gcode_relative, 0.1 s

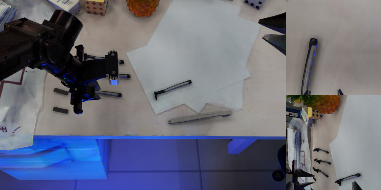R 411 -304 194, 48 74 -47, -2 -53 -85, 54. L 325 77 53, 1 -45 -89, -100 -4 1, 23. Camera -1 -1 697, 44 -5 -89, -1 -100 5

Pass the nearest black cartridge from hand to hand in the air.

T1 G91 G1 X0.0 Y0.0 Z0.0 A0.0 B0.0 C0.0 S54.0
T2 G91 G1 X-3.6 Y21.0 Z-0.1 A0.5 B0.1 C-2.7 S23.5
